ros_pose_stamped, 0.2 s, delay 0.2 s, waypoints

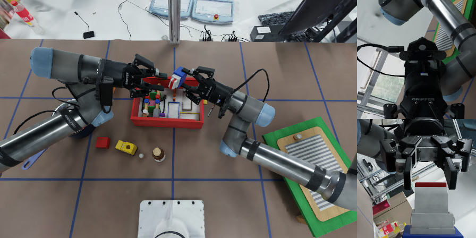R 532 -41 297, 43 90 9, 41 -28 87, 50. L 482 25 342, 2 -95 -31, -40 28 -87, 41. Camera 188 -20 788, 36 -1 -93, 0 -100 1
right_pose: {position: {x: 0.5316, y: -0.0408, z: 0.2969}, orientation: {x: -0.311, y: -0.598, z: -0.738, w: 0.022}}
right_gripper: {position: 0.0499}
left_pose: {position: {x: 0.4819, y: 0.0247, z: 0.3419}, orientation: {x: 0.172, y: -0.791, z: 0.577, w: 0.110}}
left_gripper: {position: 0.0412}

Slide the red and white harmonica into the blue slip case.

right_pose: {position: {x: 0.5314, y: -0.0412, z: 0.2962}, orientation: {x: -0.310, y: -0.597, z: -0.739, w: 0.021}}
right_gripper: {position: 0.0103}
left_pose: {position: {x: 0.4799, y: 0.0348, z: 0.3459}, orientation: {x: 0.171, y: -0.791, z: 0.577, w: 0.110}}
left_gripper: {position: 0.0421}
